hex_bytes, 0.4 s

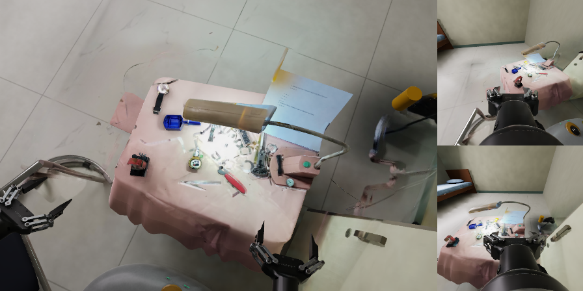R 150 715 14, 19 55 81, 97 2 -24, 104. L -380 743 100, 49 59 64, 78 2 -62, 82. Camera 949, 0 96 27, 100 0 0

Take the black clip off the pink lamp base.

80080080080080080000089A9B49E372C7EA8AB3A2
